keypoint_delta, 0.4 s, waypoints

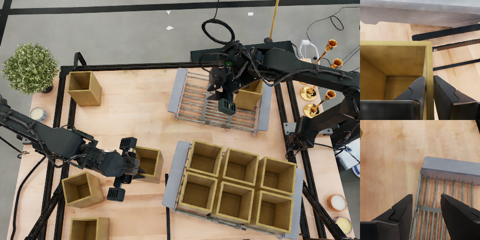R 95 778 394, -59 80 2, 6 2 100, 25. L -120 821 146, 65 75 -11, -16 0 -99, 6. Camera 1034, 0 93 36, 100 0 0

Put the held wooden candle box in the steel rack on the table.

R396483474496495489489493498 L520478599502503529494503517
